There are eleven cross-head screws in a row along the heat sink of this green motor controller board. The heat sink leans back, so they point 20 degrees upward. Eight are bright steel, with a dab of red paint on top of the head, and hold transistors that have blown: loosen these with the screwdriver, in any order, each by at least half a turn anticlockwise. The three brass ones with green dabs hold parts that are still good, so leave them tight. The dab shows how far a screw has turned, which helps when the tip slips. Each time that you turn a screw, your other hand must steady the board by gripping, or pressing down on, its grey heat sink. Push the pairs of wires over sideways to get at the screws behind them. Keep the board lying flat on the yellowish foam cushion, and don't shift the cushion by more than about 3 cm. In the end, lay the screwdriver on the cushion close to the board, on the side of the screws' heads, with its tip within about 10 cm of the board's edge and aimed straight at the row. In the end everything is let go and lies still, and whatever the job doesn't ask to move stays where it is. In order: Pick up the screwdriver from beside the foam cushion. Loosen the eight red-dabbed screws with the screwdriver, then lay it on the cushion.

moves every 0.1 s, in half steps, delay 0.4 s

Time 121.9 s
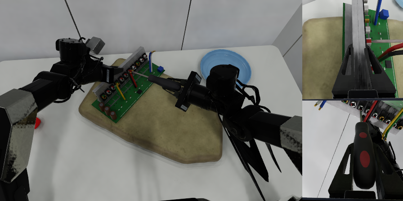C561 R509624333425535557463549421026 L473636355566552555575465443016

R497508506582462437490 L505506492
R497508506582464437490 L505506492
R499508508582464437490 L507506493
R499508508584464436490 L507506493
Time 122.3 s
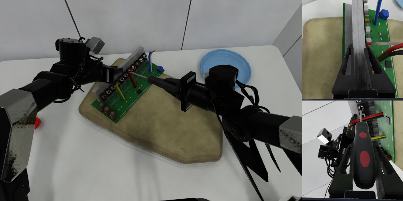C561 R509624333425534557515592464026 L473636355565552555575465444016

R497508508584462436490 L507504493
R497508506582462437490 L507506493
R497508506582464437490 L507506493
R499508506580464437490 L507506493
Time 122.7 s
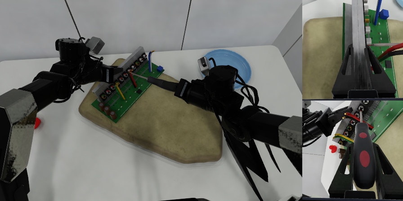C561 R509624333425534556558576531026 L473636355565552555575465444016

R499508506582462437490 L507506493
R499508506582464437490 L507506493
R499508506582464437490 L507506493
R499508508582464435490 L507506493
